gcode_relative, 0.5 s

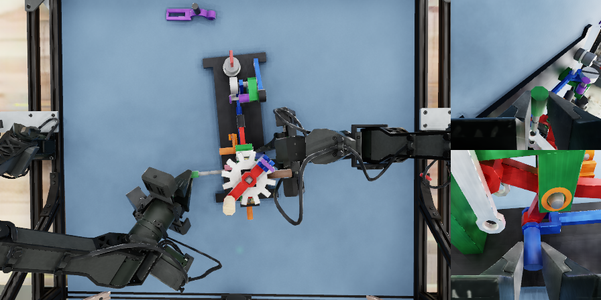R -23 -55 38, -14 85 -50, 99 10 -10, 14. L -69 103 73, 66 -43 -62, 70 6 71, 14. Camera 4 2 697, -2 3 -100, 0 -100 -3

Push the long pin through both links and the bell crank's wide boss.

T1 G91 G1 X5.1 Y0.6 Z-1.7 A0.0 B0.0 C-0.2 S0.0
T2 G91 G1 X0.0 Y0.0 Z0.0 A0.0 B0.0 C0.0 S0.0
